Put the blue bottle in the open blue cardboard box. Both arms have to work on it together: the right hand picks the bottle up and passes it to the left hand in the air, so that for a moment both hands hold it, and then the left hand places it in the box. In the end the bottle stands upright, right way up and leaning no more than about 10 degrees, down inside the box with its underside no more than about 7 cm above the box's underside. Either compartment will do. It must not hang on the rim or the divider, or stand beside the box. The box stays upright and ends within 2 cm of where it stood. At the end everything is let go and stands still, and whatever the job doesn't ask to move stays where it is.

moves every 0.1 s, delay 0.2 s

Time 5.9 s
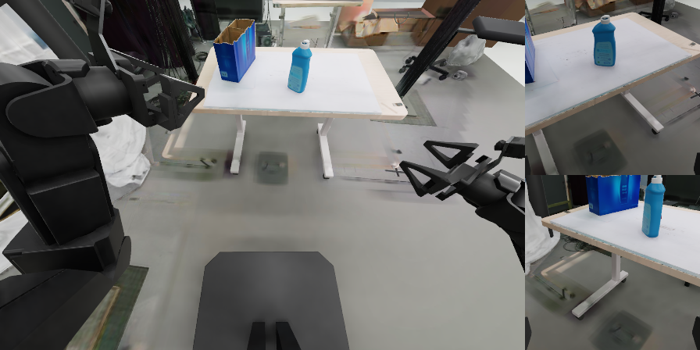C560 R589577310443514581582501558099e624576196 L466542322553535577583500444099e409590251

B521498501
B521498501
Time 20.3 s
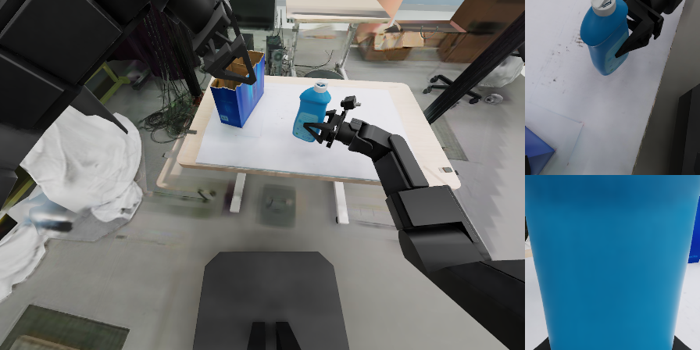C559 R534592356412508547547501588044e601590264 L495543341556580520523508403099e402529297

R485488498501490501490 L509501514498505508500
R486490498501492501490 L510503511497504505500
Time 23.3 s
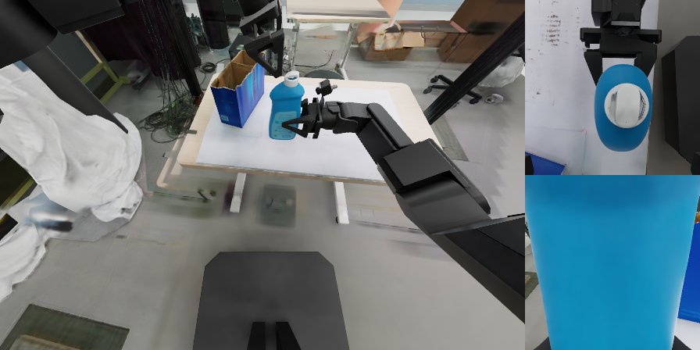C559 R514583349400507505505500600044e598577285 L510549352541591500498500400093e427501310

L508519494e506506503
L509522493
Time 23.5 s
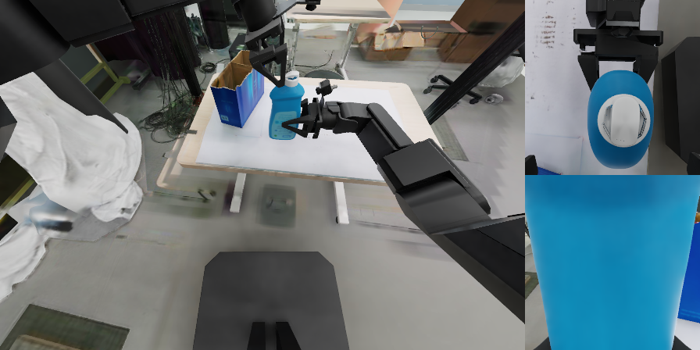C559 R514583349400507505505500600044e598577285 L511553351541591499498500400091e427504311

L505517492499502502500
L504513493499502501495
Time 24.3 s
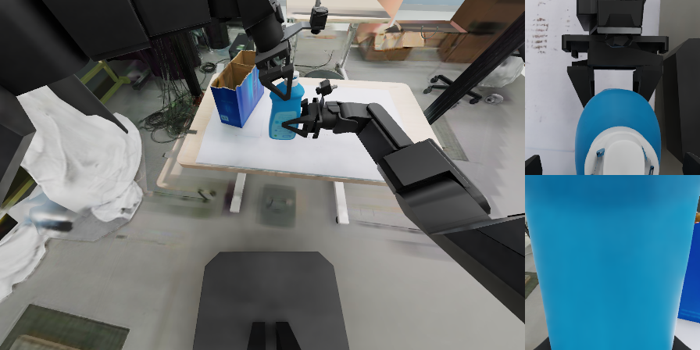C559 R514583349400507505505500600044e598577285 L515561350542591498497500400085e430507312

L503511497
L502508497500501502483
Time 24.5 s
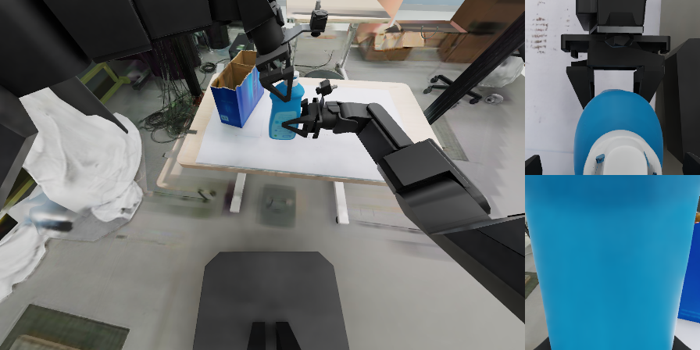C559 R514583349400507505505500600044e598577285 L516562350542591499497500400085e430508312

L501506497500500502483
L500504498501500501491
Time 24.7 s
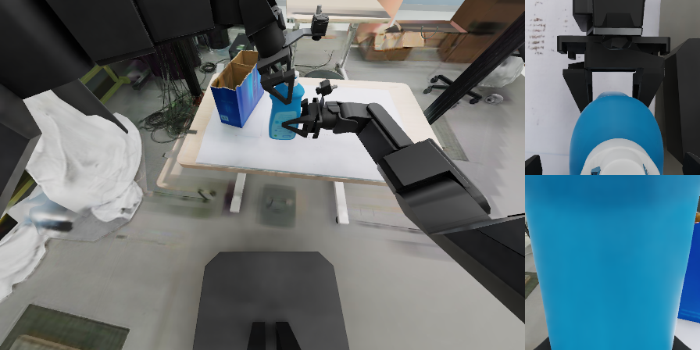C559 R514583349400507505505500600044e598577285 L516563349542591498497499400081e431508313

L499504497
L498504498
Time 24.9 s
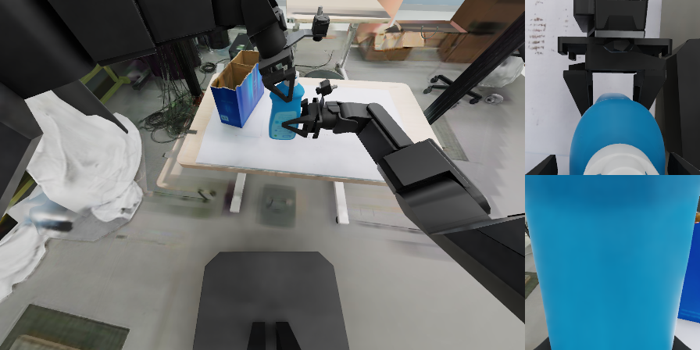C559 R514583349400507505505500600044e598577285 L517563349541591499498499400067e431509313

L499504497
L499503497500501501460
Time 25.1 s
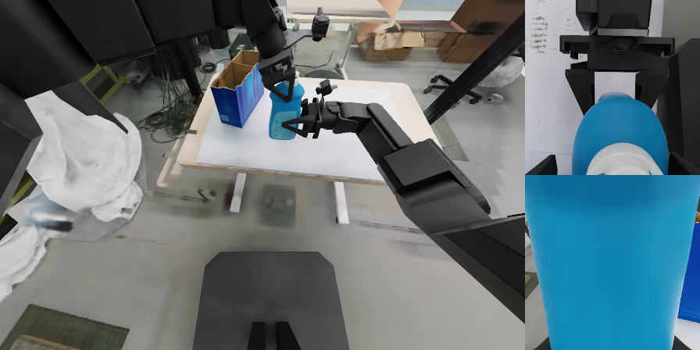C559 R514583349400507505505500600044e598577285 L517563350541591499498500400067e431509313

L499502497500501500460
L500502499500500500460
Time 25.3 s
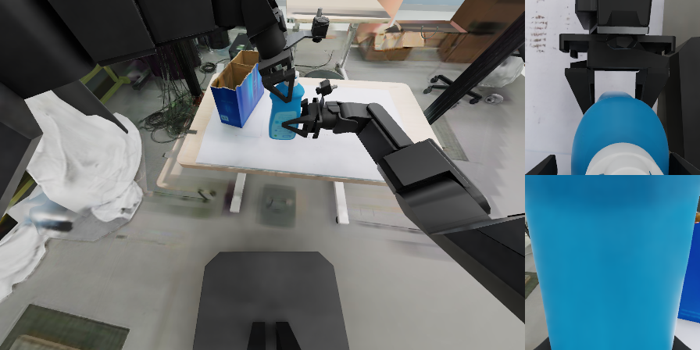C559 R515583349400507505505500600044e598577285 L517564349541591499497500400060e431509313

L500502499500500500460
L500501499500501500460
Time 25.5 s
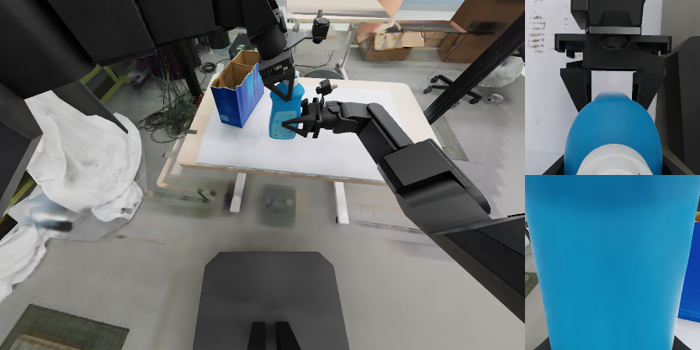C559 R515583349400507506506500600044e598577285 L517564349541591499497500400051e431509313

L499501499500501500460
hold
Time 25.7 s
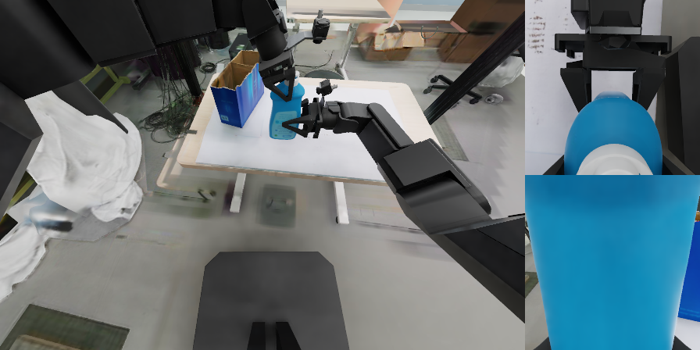C559 R515583349400507506506500600044e598577285 L517564349541591499497500400051e431509313

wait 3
R500499500500500501540
R500499500500500501540
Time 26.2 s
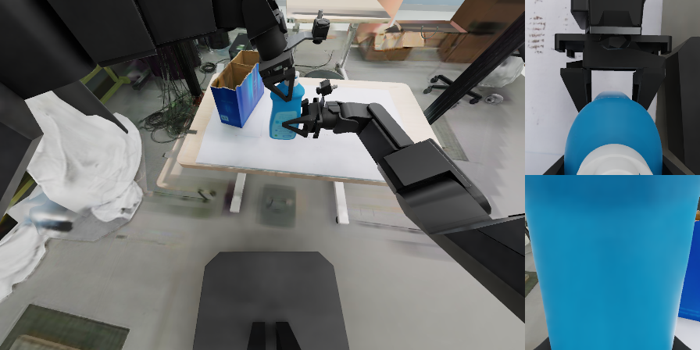C559 R515583349400508506506500600044e598577285 L517564349541591499497500400051e431509313

R500500500500500500540
R501503502499501499532 L502493502
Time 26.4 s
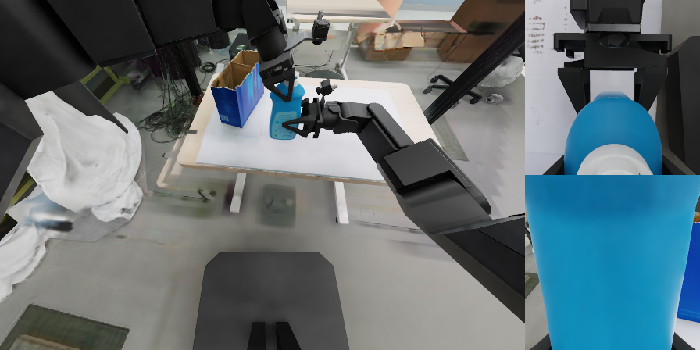C559 R515583349400506505505500600057e598577285 L517565349540592499497500400051e431509313

R501502502499501500517 L502491503
R501502501499500500508 L501491503
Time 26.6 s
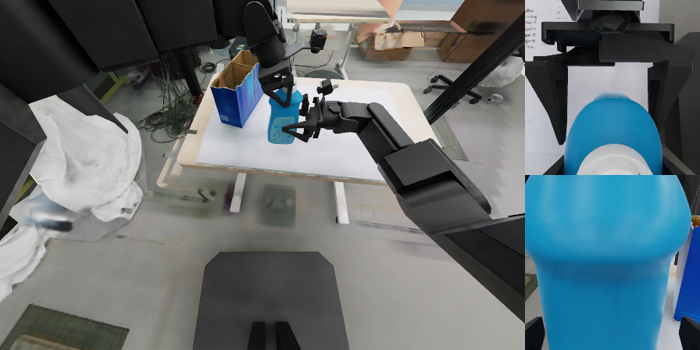C559 R515582349400506505505500600087e598577285 L516567348539592497496499400051e431510313

R501503501 L501491503
R501502501 L502492503
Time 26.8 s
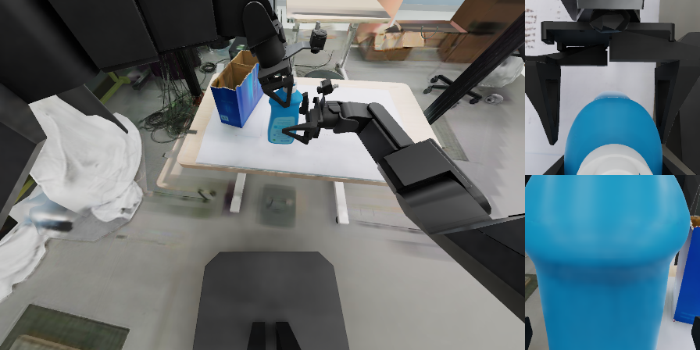C559 R515582349400506505505500600098e598577285 L516567348539592497496499400051e431510313

R501502501 L502495502
R515502500 L494486509500496500490
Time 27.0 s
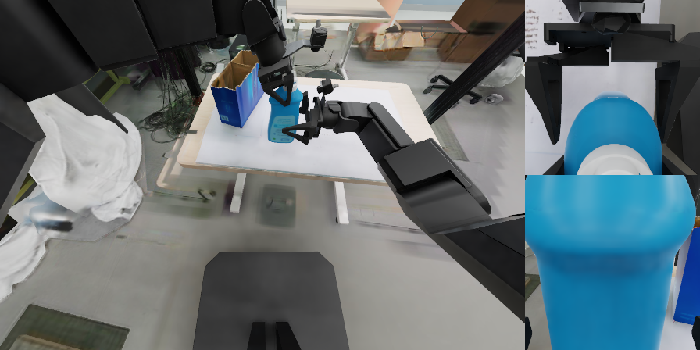C559 R515582349400506505505500600098e598577285 L516566348539592498496500400051e431510313

R529501498 L488476515500492500490
R530502501 L490476515501493499490
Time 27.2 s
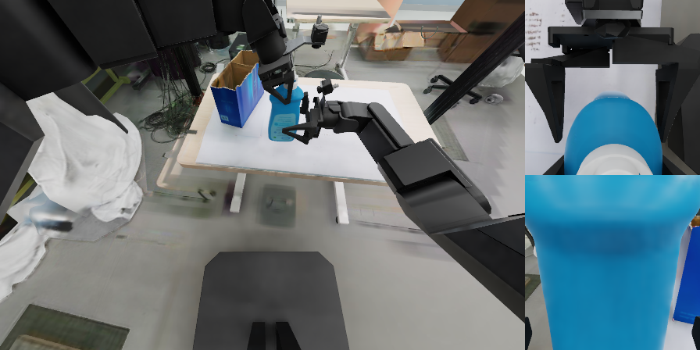C559 R515582349400506505505500600098e598577285 L516565349540592499496500400051e431509313

R536502502500505498500 L486475519501492499490
R536501498500506499500e530490484 L483476521499490500490
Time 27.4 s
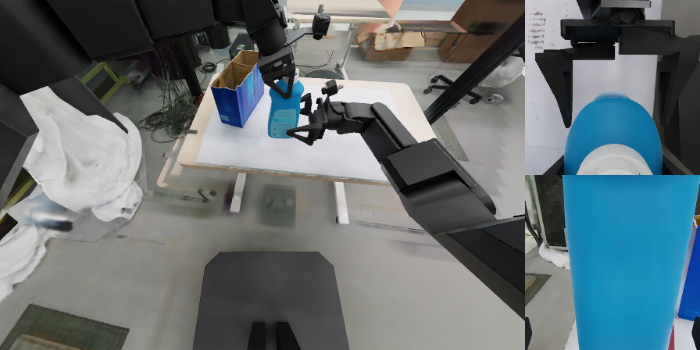C559 R519583348400506503503500600098e600576284 L516560350539592500499500400051e431507312

R541501494500507500500e534488479 L481470525500489500490
R529509489499503497500 L485476521501491499490
